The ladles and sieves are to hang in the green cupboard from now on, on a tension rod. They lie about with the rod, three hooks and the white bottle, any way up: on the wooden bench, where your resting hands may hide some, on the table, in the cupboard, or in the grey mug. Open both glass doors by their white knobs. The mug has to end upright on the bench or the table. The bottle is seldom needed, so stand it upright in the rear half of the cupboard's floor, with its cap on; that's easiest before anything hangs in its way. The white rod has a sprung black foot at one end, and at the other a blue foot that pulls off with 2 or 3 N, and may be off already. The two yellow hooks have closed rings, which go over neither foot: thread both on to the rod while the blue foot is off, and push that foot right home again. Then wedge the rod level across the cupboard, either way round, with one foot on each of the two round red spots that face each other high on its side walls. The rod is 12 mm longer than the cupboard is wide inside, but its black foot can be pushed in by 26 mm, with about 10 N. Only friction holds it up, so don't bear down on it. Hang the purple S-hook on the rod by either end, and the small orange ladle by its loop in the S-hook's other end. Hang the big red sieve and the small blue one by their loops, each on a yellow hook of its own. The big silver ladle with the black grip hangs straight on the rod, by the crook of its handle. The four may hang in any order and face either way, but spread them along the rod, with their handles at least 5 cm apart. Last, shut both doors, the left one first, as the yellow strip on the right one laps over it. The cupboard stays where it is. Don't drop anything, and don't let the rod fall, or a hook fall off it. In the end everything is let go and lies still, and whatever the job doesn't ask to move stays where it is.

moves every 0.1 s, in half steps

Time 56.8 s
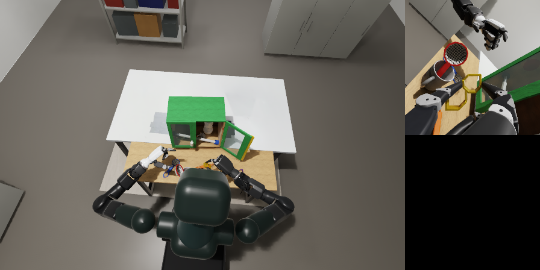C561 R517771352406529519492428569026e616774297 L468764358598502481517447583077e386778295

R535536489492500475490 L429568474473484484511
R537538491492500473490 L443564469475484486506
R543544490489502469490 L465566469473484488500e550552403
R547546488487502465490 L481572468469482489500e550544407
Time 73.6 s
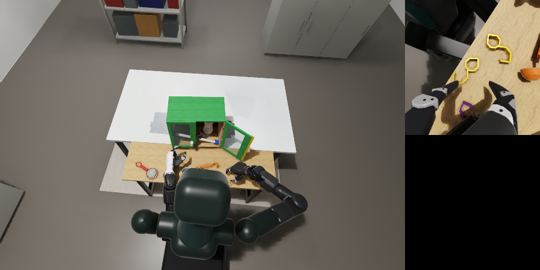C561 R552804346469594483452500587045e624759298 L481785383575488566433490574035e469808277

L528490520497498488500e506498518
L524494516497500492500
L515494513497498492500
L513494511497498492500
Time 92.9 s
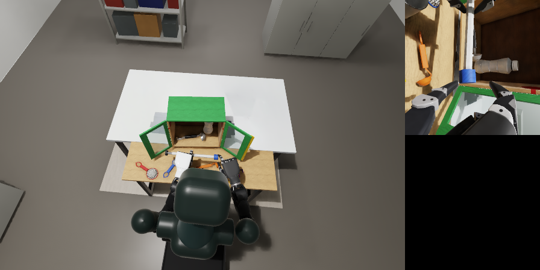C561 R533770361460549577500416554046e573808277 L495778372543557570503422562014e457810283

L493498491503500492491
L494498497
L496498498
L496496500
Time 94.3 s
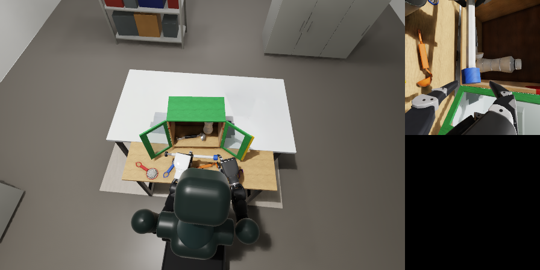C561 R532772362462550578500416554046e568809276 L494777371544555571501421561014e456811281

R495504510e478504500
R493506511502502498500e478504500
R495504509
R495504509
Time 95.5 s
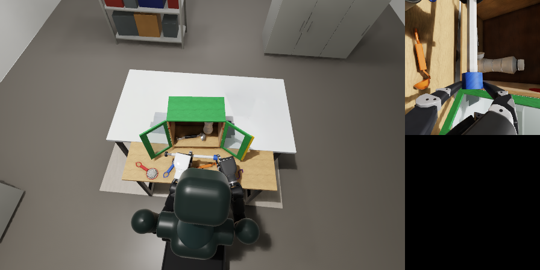C561 R531774365463550578500416554028e565810276 L494777371544555571500421561014e456811281

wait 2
R506500499
R512498499
R520498498
R524498498
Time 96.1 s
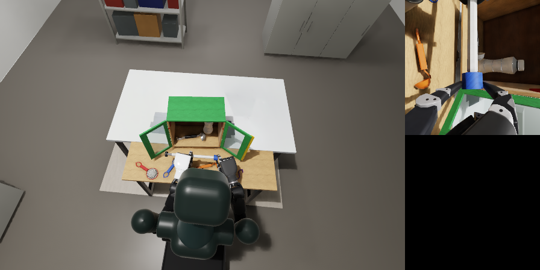C561 R532774364462550578500416554028e567809276 L495777371545555571501421561014e456811281

R542502496496500500490
R554504497492500501490
R560524495480496498490
R559540491470492497490
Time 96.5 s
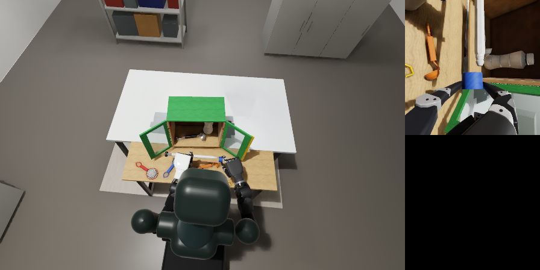C561 R540777362458558570499423563028e577807275 L494777371545555571501421561014e456811281

R556548493467492495490
R546554494467490495490e559478505
R536560495466490497490e547480506
R530560497466490499490
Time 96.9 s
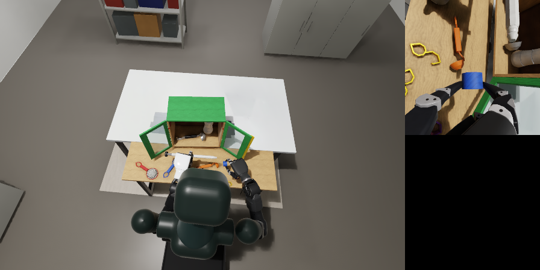C561 R546789360453572550493440580028e587803276 L494777371545555571501421561014e456811281

R524564498466490501490
R522566498466490501490
R516568497466492501490
R514560499472494498490
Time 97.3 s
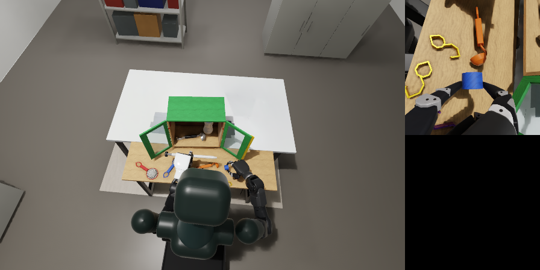C561 R550802359449581529490460591028e593801277 L494777371545555571501421561014e456811281

R506550499478492500490e535478511
R504526500488496501490e535478507
R512520503494500497490
R508522501496500498490
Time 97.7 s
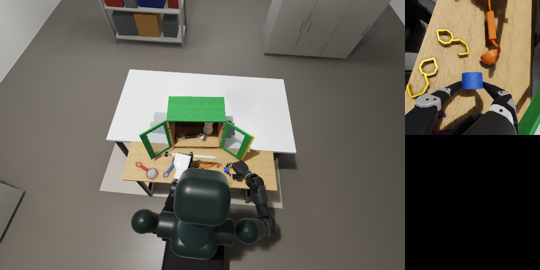C561 R550808359448583520487469594028e597798278 L494777371545555571500421561014e456811281

R506524501494498501490
R502522498
R502518500496500500490
R502512498e514492499
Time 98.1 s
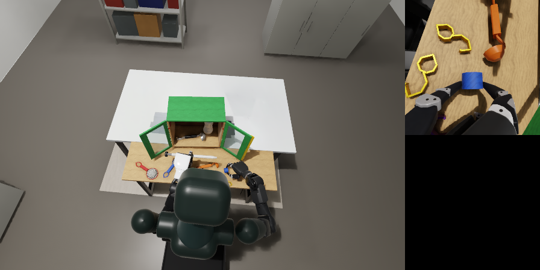C561 R550812359448583518486471595028e597798278 L494777371545555571500421561014e456811281

R500512500e514492499
R504514500
R506516499
R504512498
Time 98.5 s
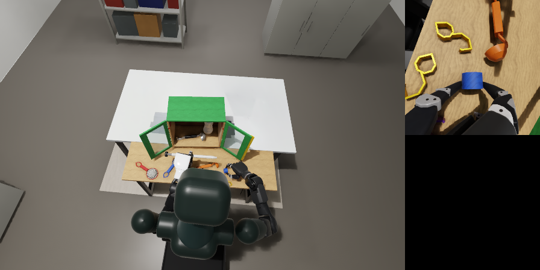C561 R550814359448583518486471595028e598798278 L494777371545555571500421561014e456811281

R502508498
hold
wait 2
R502506500
R502508500
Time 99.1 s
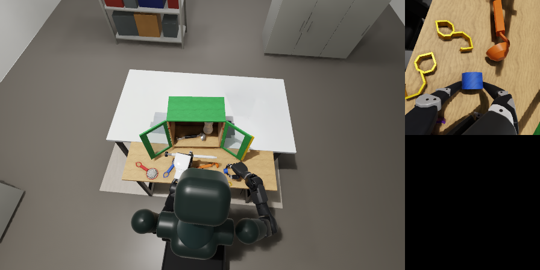C561 R550815359448583518486471595028e598798277 L494777371545555571500421561014e456811281

R502510500
R500510500
R500508500500500500529
R500504498498500500529
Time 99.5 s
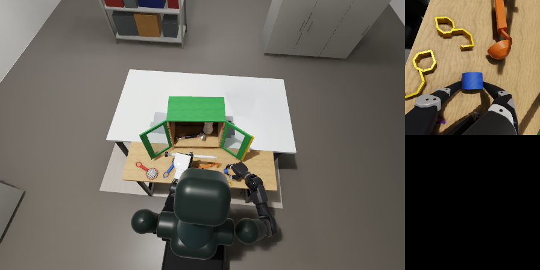C561 R551816359448584518486471595037e598798277 L494777371545555571500421561014e456811281

R500502498498500500518
R500502500500500500505
hold
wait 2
R506488497
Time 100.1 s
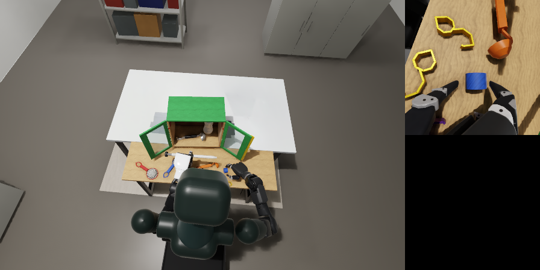C561 R551816359448584517486472595046e599797277 L494777371545555571500421561014e456811281

R514478495
R523454486498496498495
R534436481495492494495
R526442472493484485500
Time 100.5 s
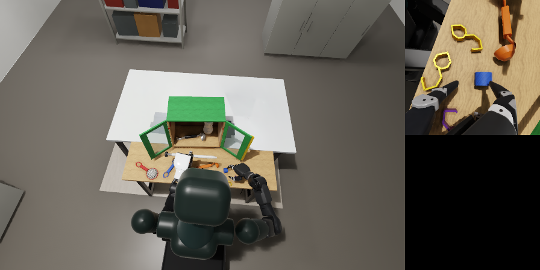C561 R553810354449585510480477595046e604794278 L494777371545555571500421561014e456811281

R509452467488478479500
R493474466488474477500e559434551
R485490471490474479500e553434550
R499494486495484484500
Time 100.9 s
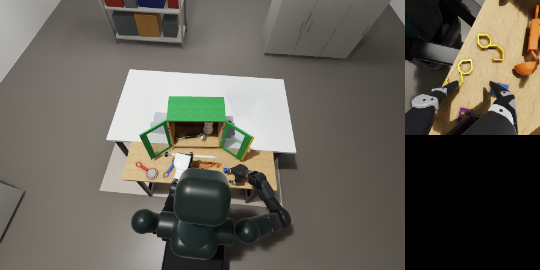C561 R551807347460591494463490592046e612784285 L494777371545555571500421561014e456811281

R500498496497490488500
R493508493495492492500e518472522
R489512491495492494500e520470518
R498508496499494492500
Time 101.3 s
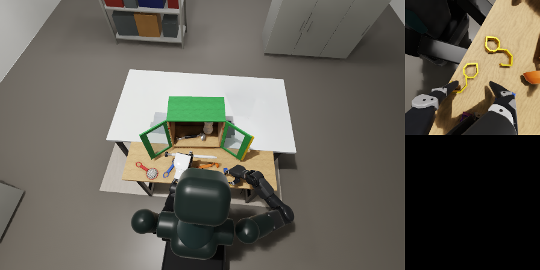C561 R550810344465593488457496590046e615780289 L494777371545555571500421561014e456811281

R498504500499496494500
R496504498498496496500
R496506496498496496500e511480515
R494506497500494496500e512478517
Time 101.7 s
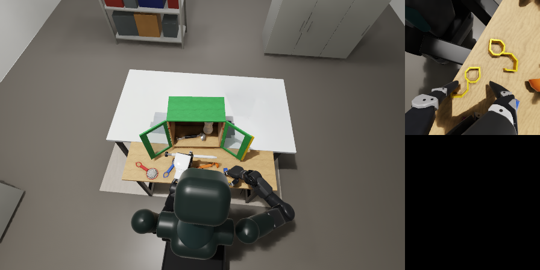C561 R548812343469594485453499588046e615779291 L494777371545555571500421561014e456811281

R500502500
R502496504
R500496504
R500496504
R500496504
R500496502
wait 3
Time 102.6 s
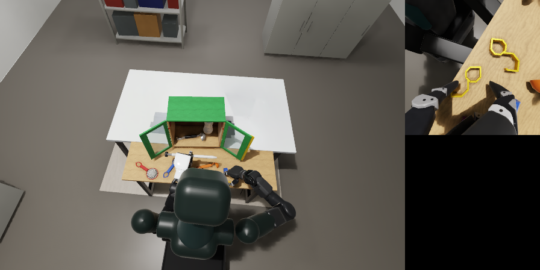C561 R549812343470594485453499588046e616777292 L494777371545555571500421561014e456811281

hold
R494510499
R490520497
R485528493
R483530489
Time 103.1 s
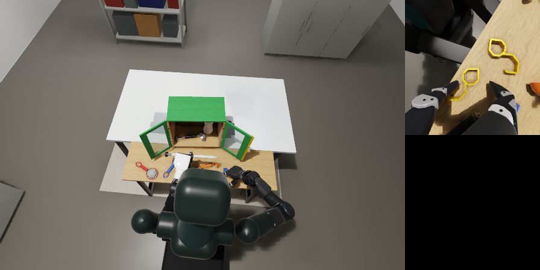C561 R547814343470594486453498588046e615779292 L494777371545555571500421561014e456811281

R487528489
R491524491
R493516495498500500460
R495508494498500500460
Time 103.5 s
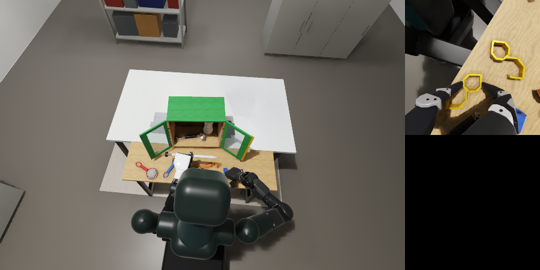C561 R546817342470594486453498588026e614780291 L494777371545555571500421561014e456811281

R498504496498500500479
R498504496498498500479
R498504496500498500478
R498494498
R498486496
R498468498
R500456498e514472521
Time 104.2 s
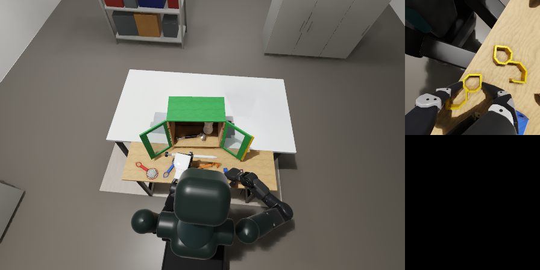C561 R545815341469594483453500588026e614780291 L494777371545555571500421561014e456811281

R500466504e512476517
R507482507
R502494502
hold
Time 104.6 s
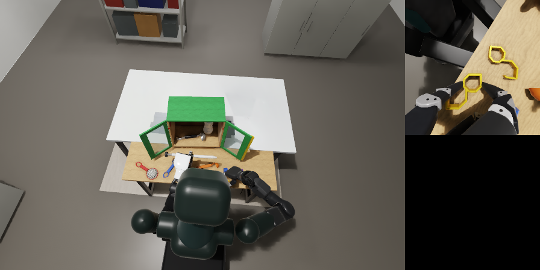C561 R545812342470594485453498588026e615778293 L494777371545555571500421561014e456811281

hold
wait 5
R498488504497504508490
R499478506496508518490
R499466514498512526490
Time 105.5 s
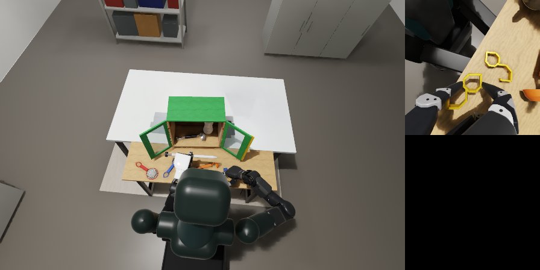C561 R544807342461591484455496589026e616777292 L494777371545555571500421561014e456811281

R501464514497514530490
R501460514497514534490
R501460516495514537490
R502460518495514535490
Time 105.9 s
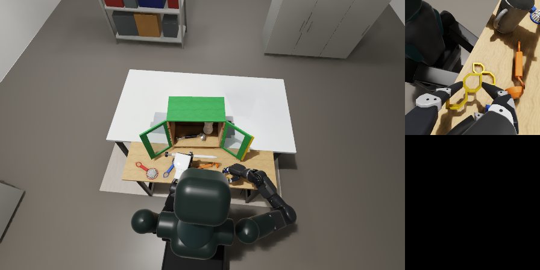C561 R543798345438577486465489593026e616779288 L494777371545555571500421561014e456811281

R500460520497514534490
R498458520497514538490
R500460522495514539490
R500462524495514539490
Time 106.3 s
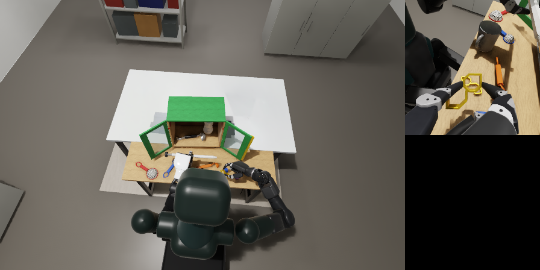C561 R543788349419558490477484596026e614782284 L494777371545555571500421561014e456811281

R500462526497512538490
R500466528497512538490
R501468530496512541490
R497472528496510541490
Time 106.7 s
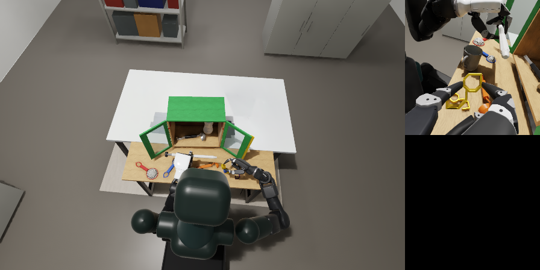C561 R543780355406535495488481598026e610788283 L494777371545555571500421561014e456811281

R494474527496508541490
R492478525496508543490
R490482527498508542490
R486490523497508538490
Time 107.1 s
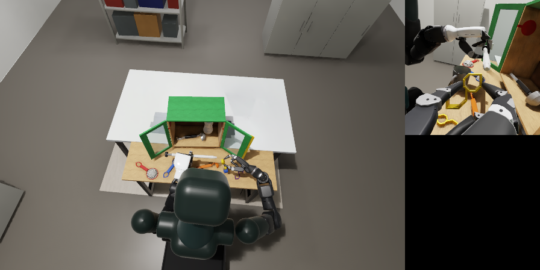C561 R541776359400508499497481598026e602794284 L494777371545555571500421561014e456811281

R484494520497506532490
R485496515497504528490
R493498511498504518490
R493498509499504514490
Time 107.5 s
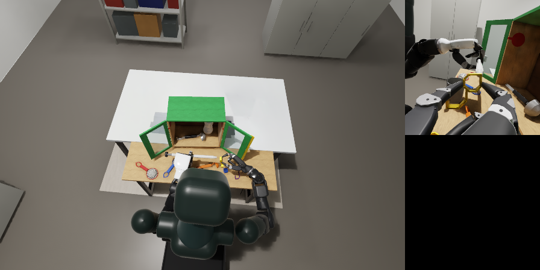C561 R539775362400493501502483599026e595798284 L494777371545555571500421561014e456811281

R493498509500504518490
R489498511498504520490
R487500511498504520490
R493500507499504514490
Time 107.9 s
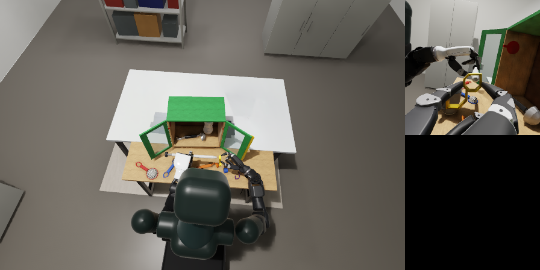C561 R536774363402482502505484599026e590801284 L494777371545555571500421561014e456811281

R498502504499502508490
hold
hold
hold
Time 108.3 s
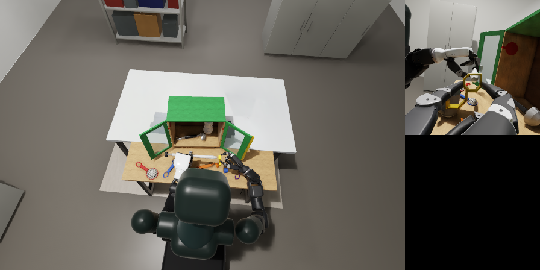C561 R536774364402480502506485599026e589801284 L494777371545555571500421561014e456811281

hold
hold
hold
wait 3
R492496501500502500490
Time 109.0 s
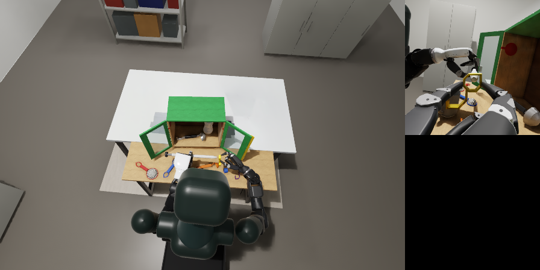C561 R537774364402479503507485599026e588802284 L494777371545555571500421561014e456811281

R486494501500504502490
R478498500
R472504502
R468506503
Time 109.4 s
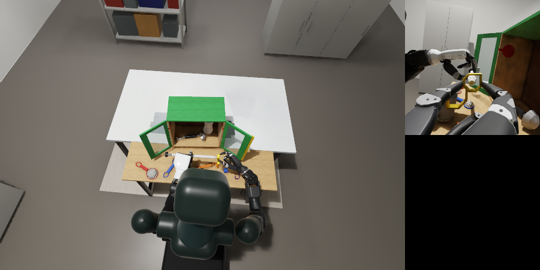C561 R534773365403478506509484598026e586803284 L494777371545555571500421561015e456811281

R464504503
R456504504
R450504504
R442504503
